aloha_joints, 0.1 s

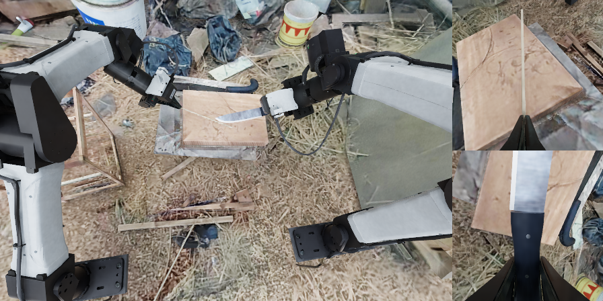R joints 5 94 62 -35 -17 -100, 366 -231 320, 35 32 -88, 87 24 43, 24. L joints -16 143 123 -72 47 110, 421 59 294, -23 -69 -68, -85 49 -21, 2. Camera 43 -10 797, 39 -10 -92, -14 -99 5
[-0.285, 2.494, 2.147, -1.258, 0.816, 1.914, 0.02, 0.084, 1.647, 1.088, -0.612, -0.295, -1.750, 0.25]

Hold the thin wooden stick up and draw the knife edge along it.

[-0.265, 2.460, 2.055, -1.199, 0.736, 1.928, 0.00, 0.230, 1.675, 1.131, -0.634, -0.192, -1.255, 0.00]
